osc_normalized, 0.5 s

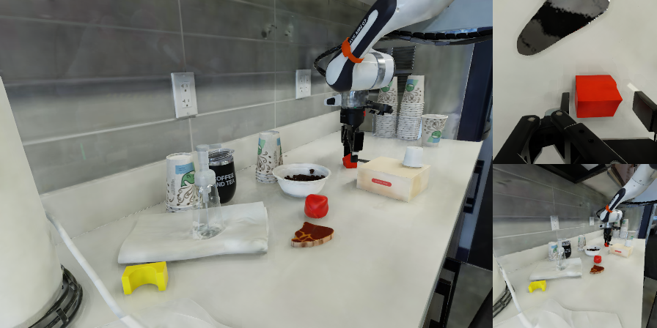R 578 -279 33, -3 1 -100, -78 63 3, 67. Camera 71 535 314, 76 -57 -31, -61 -79 -4

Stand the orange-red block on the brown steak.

[-0.001, -0.003, 0.000, 0.006, 0.001, 0.002, 0.39]
